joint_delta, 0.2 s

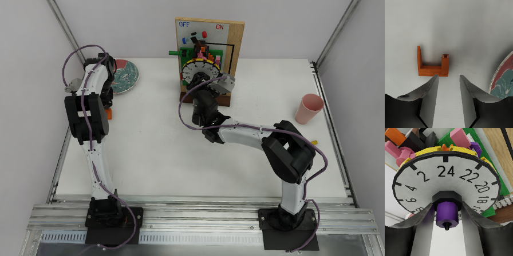R joints 48 111 72 41 55 37, 440 2 250, 99 -11 1, -8 -78 -62, 40. L joints 6 134 117 -70 -30 -93, 462 410 57, -2 50 -86, 98 17 8, 32. Camera -169 18 962, 49 2 -87, 1 -100 -1

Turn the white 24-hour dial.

R500497497502496497481 L500500500500500500499
